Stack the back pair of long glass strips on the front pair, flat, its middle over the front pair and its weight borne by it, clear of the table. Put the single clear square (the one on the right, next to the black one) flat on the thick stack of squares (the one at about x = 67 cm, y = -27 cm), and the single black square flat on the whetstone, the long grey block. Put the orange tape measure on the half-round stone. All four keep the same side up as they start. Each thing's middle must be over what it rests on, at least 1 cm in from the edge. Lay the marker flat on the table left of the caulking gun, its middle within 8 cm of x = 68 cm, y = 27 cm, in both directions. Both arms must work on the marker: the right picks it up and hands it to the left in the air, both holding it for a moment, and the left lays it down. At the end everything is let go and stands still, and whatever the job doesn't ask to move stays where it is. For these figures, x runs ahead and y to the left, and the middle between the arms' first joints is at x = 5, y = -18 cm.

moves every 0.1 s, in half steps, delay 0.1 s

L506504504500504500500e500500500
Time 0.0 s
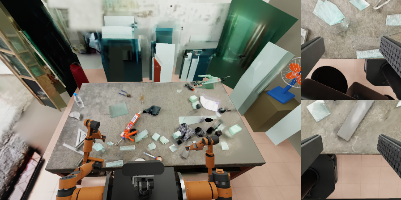C548 R590803378498597523600501504073e614783320 L388796393500600503600500505073e386770339

L521512513500520500500e502500500
L541524526500538502500e504500502
L562538535500554502500e506500504
L580552540500566502500e508500504
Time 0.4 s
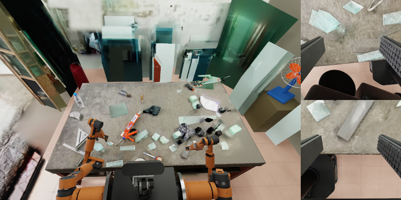C548 R590803378498597523600501504073e614783320 L396801399499600504598501480073e386770340

L592564536500574502500e510500506
L601572529500578500500e512500507
L605580519498580500500e514498507
L606584509498580502500e516498509
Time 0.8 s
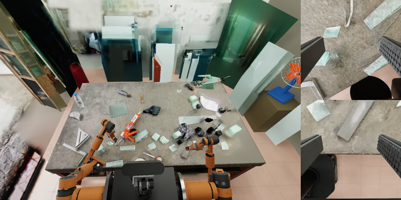C548 R590803378498597523600501504073e614783320 L417817406500600504570503429073e389769341

L600586499498576502500e516498507
L589584488496570500500e514500507
L573578481496562500500e512500505
L557564481498550500500e510500502
